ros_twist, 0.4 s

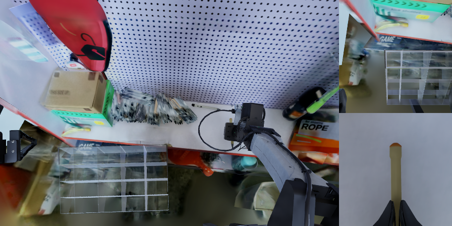R 372 -307 46, 44 -9 -89, -18 -98 1, 8. L 266 358 297, 45 -1 -89, 0 -100 1, 98. Camera 108 -30 706, 48 -2 -88, -5 -100 0

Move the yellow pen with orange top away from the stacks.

right_twist: {linear: {x: -0.001, y: 0.002, z: -0.015}, angular: {x: -0.01, y: -0.01, z: 0.00}}
right_gripper: {position: 0.000}
left_twist: {linear: {x: 0.000, y: 0.000, z: 0.000}, angular: {x: 0.00, y: 0.00, z: 0.00}}
left_gripper: {position: 0.098}
